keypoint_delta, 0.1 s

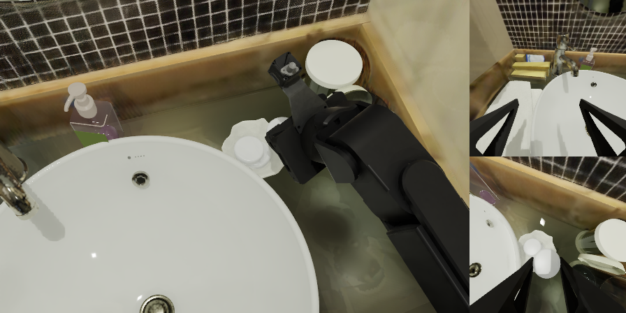R 68 529 301, -37 77 52, 78 -4 62, 43. L -282 462 27, -36 36 86, 93 0 38, 99. Camera 622, 0 89 45, 100 0 0

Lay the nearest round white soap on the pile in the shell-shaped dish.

R471504499500499497482504486
